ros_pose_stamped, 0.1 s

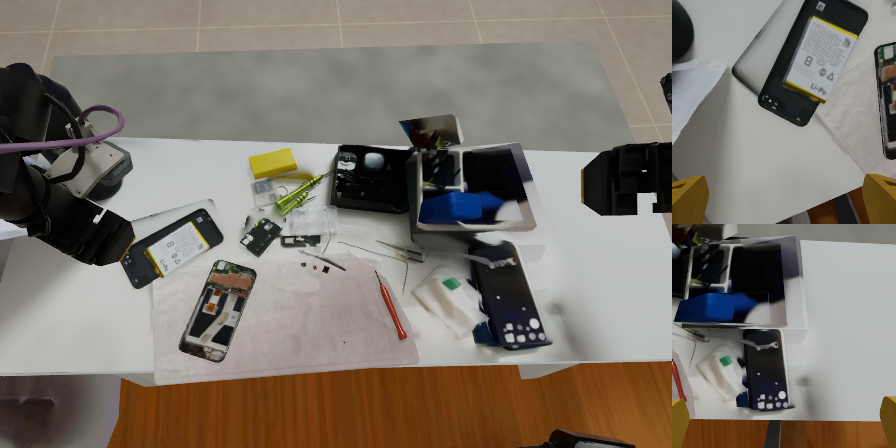R 279 -358 308, 47 -2 -88, -3 -100 0, 93. L 334 261 170, 20 -7 -98, -54 -84 -5, 75. Camera 54 -4 719, 43 -7 -90, -8 -100 4
right_pose: {position: {x: 0.2785, y: -0.3579, z: 0.3085}, orientation: {x: 0.970, y: -0.012, z: 0.242, w: 0.005}}
right_gripper: {position: 0.0930}
left_pose: {position: {x: 0.3339, y: 0.2612, z: 0.1698}, orientation: {x: 0.954, y: -0.280, z: 0.109, w: 0.006}}
left_gripper: {position: 0.0754}

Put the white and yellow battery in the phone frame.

left_pose: {position: {x: 0.3470, y: 0.2411, z: 0.1343}, orientation: {x: 0.931, y: -0.358, z: 0.070, w: 0.000}}
left_gripper: {position: 0.0691}
